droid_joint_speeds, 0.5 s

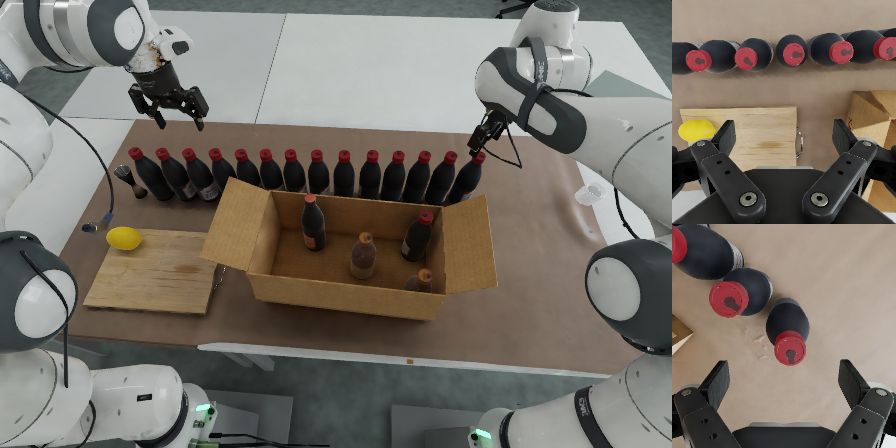R joints 3 13 4 -90 -1 105 -36, 637 -331 234, 1 0 -100, 70 -72 1, 88. L joints 7 -1 -12 -94 0 93 0, 556 399 333, -1 1 -100, -2 -100 -1, 87. Camera -7 -3 871, 52 5 -85, 7 -100 -1

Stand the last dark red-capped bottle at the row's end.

[0.04, -0.29, 0.11, -0.24, 0.02, -0.05, 0.09, 0.00, 0.00, 0.00, 0.00, 0.00, 0.00, 0.00, 0.00, 0.00]
